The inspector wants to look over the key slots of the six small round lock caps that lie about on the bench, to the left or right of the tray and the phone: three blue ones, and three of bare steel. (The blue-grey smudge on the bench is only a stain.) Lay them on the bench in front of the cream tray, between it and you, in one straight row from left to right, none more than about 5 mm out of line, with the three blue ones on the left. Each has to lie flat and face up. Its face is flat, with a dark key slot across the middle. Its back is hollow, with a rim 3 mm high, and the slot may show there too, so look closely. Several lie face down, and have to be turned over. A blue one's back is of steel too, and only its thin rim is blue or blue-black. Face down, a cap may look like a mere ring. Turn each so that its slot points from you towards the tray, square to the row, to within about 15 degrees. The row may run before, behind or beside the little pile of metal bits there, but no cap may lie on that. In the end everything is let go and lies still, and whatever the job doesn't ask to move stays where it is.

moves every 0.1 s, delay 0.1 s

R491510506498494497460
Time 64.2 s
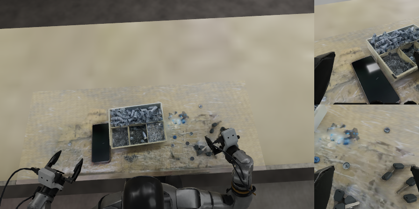C570 R559707292467562572592503539082e573702228 L422684269532525591594500467082e418700199

R483521513495488494460
R477528515494483491463
R477531513493482490481
R478532510493483490493
R479530508493483491500
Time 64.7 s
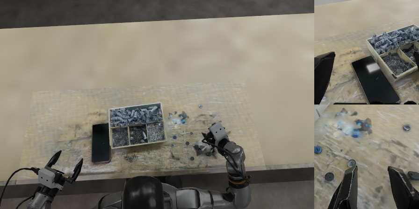C570 R551717297460570559582499557032e574700231 L422684269532525591594500467082e418700199

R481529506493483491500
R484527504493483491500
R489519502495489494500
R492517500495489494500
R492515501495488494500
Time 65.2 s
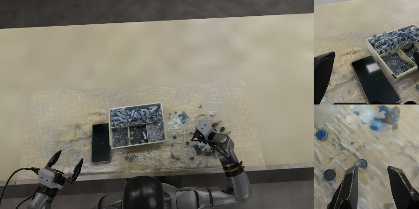C570 R544728298457581540566497575032e573695237 L422684269532525591594500467082e418700199

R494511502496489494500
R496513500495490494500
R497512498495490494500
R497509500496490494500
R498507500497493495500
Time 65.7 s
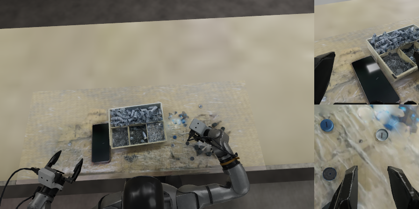C570 R541733299459587528551497586032e572693243 L422684269532525591594500467082e418700199

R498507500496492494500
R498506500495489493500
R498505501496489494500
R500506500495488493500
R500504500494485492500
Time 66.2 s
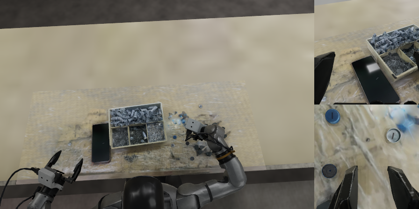C570 R539736298463592515538500593032e570694248 L422684269532525591594500467082e418700199

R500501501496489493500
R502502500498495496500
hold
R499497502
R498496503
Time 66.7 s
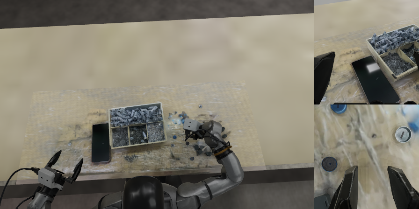C570 R540737298467594507529503596032e569694251 L422684269532525591594500467082e418700199

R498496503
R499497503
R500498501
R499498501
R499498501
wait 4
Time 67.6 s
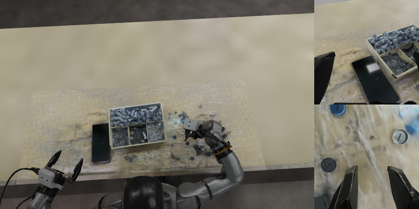C570 R540736299467594508529502596032e569695252 L422684269532525591594500467082e418700199

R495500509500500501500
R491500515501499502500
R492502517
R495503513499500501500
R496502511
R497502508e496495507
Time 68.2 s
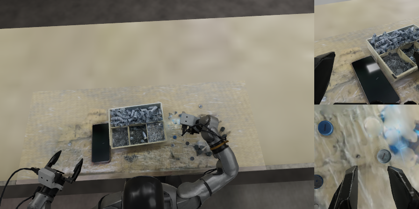C570 R535735305463593509527501596032e566696257 L422684269532525591594500467082e418700199

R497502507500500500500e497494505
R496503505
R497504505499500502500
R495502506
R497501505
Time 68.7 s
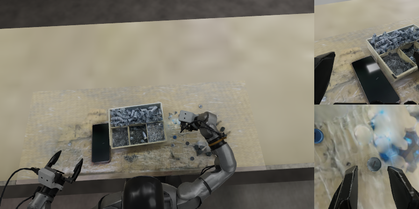C570 R534736308463592510527501596032e564695260 L422684269532525591594500467082e418700199

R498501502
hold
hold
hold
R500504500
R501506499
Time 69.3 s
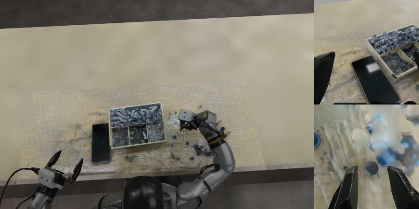C570 R533736309462592509527502596032e563696261 L422684269532525591594500467082e418700199

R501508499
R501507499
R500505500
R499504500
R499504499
